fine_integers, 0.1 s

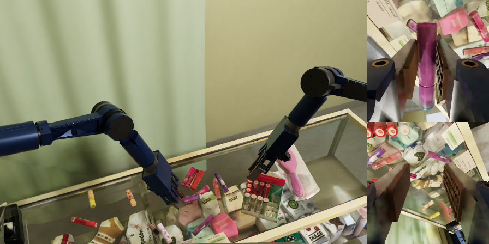R 509 -166 205, -7 45 -89, -93 29 22, 31. L 466 43 142, 6 -39 -92, 100 -2 7, 15. Camera -120 30 936, 76 0 -65, -1 -100 -2
50920,-16577,20537,-16506,23471,6139,3111,46596,4346,14219,20064,19363,-3381,1489

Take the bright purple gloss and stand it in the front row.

51465,-15109,23650,-15735,22501,7859,3216,48494,406,17749,18553,19099,-4301,968
